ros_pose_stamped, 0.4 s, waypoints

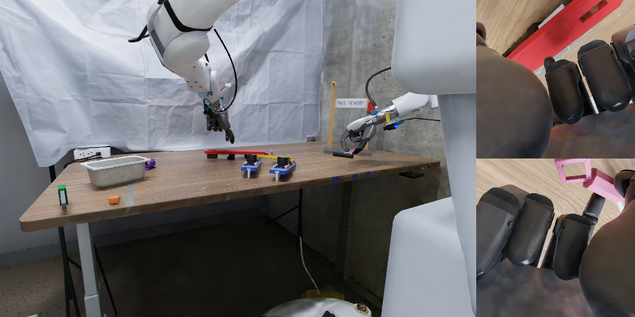R 395 -277 58, -6 17 -98, -97 -25 1, 14, tips -65 -153 217, -65 -175 218, -31 -144 124, -10 -148 122, 4 -150 111. L 631 149 97, -1 -15 -99, 99 -10 0, 66, tips -61 124 229, -59 203 230, -23 143 133, -3 147 129, 11 154 117. Camera -321 512 228, 90 -39 -20, -40 -92 0
right_pose: {position: {x: 0.3948, y: -0.2770, z: 0.0580}, orientation: {x: -0.788, y: 0.610, z: 0.074, w: 0.050}}
right_gripper: {position: 0.0144}
right_thumb: {thumb_x: -0.0654, thumb_y: -0.1531, thumb_z: 0.2172}
right_index: {index_x: -0.0651, index_y: -0.1753, index_z: 0.2175}
right_middle: {middle_x: -0.0313, middle_y: -0.1437, middle_z: 0.1240}
right_ring: {ring_x: -0.0099, ring_y: -0.1479, ring_z: 0.1217}
right_little: {little_x: 0.0043, little_y: -0.1498, little_z: 0.1106}
left_pose: {position: {x: 0.6313, y: 0.1495, z: 0.0972}, orientation: {x: 0.740, y: 0.668, z: -0.054, w: 0.051}}
left_gripper: {position: 0.0658}
left_thumb: {thumb_x: -0.0605, thumb_y: 0.1244, thumb_z: 0.2289}
left_index: {index_x: -0.0592, index_y: 0.2026, index_z: 0.2299}
left_middle: {middle_x: -0.0226, middle_y: 0.1430, middle_z: 0.1329}
left_ring: {ring_x: -0.0035, ring_y: 0.1469, ring_z: 0.1290}
left_little: {little_x: 0.0107, little_y: 0.1541, little_z: 0.1172}

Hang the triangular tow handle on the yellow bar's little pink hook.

right_pose: {position: {x: 0.4496, y: -0.1289, z: 0.0935}, orientation: {x: -0.874, y: 0.484, z: 0.019, w: -0.034}}
right_gripper: {position: 0.0000}
left_pose: {position: {x: 0.6313, y: 0.1495, z: 0.0972}, orientation: {x: 0.741, y: 0.668, z: -0.054, w: 0.051}}
left_gripper: {position: 0.0680}
left_thumb: {thumb_x: -0.0603, thumb_y: 0.1249, thumb_z: 0.2289}
left_index: {index_x: -0.0589, index_y: 0.2018, index_z: 0.2299}
left_middle: {middle_x: -0.0227, middle_y: 0.1430, middle_z: 0.1328}
